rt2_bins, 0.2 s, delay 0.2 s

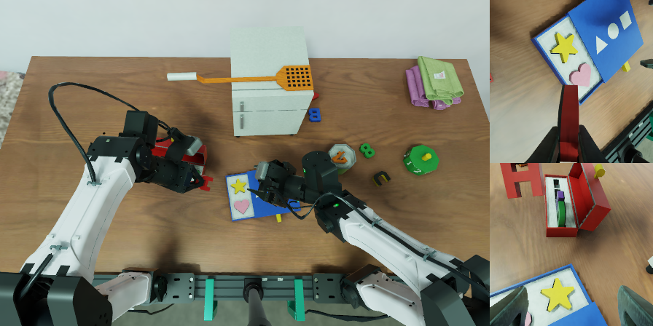R 263 -3 136, 33 82 -47, 94 -29 16, 57. L 250 141 159, 4 -58 -81, -38 -76 52, 12. Camera 67 33 794, 34 -1 -94, 0 -100 1

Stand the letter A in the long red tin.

0 147 86 125 119 144 105 92 139 150 120 163 102 84 240
